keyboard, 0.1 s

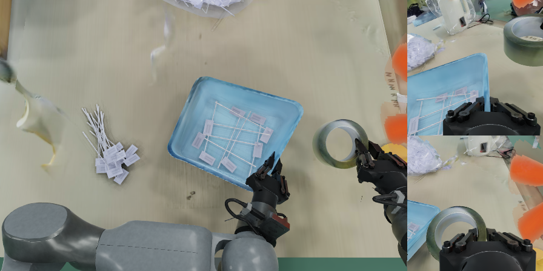R 330 676 154, 0 68 73, 100 0 0, 19. L 162 746 138, 31 54 78, 83 24 -50, 11. Camera 853, -1 97 24, 100 1 0

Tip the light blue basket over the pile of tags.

R> x19 L> a7 r1 q1 l1 x11
